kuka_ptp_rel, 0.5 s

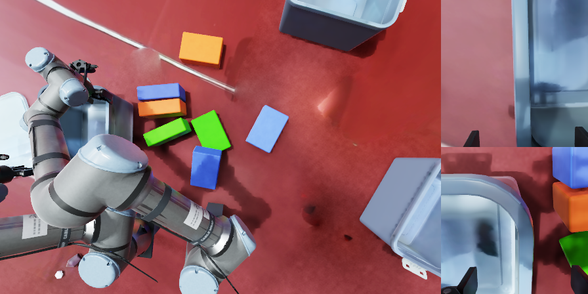R joints -38 -151 -60 -68 100 47, 531 402 301, -24 -2 -97, 8 -100 0, 88. L joints -4 -130 -109 -30 85 82, 194 712 298, 9 0 -100, 7 -100 1, 87. Camera 428 -198 1190, -4 5 -100, 11 -99 -6

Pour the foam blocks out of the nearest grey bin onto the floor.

R: PTP_REL {A1 -0.07, A2 0.08, A3 0.51, A4 -0.88, A5 0.18, A6 -0.09}
R: GRIP(87.2)
L: PTP_REL {A1 0.00, A2 0.57, A3 -0.01, A4 -0.57, A5 0.00, A6 0.00}
L: GRIP(87.2)
